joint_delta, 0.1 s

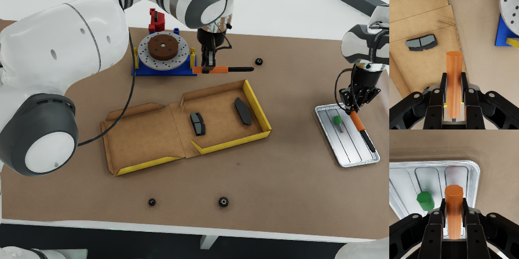R joints -19 27 8 -100 -12 106 -15, 543 -546 43, -37 -7 -92, 19 -98 0, 22. L joints -32 34 -14 -68 11 100 -139, 571 -26 189, 0 5 -100, 100 9 0, 22. Camera -9 7 837, 49 -1 -87, 4 -100 4

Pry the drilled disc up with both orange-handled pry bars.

R499500500501501500498478 L500500500500500500500478
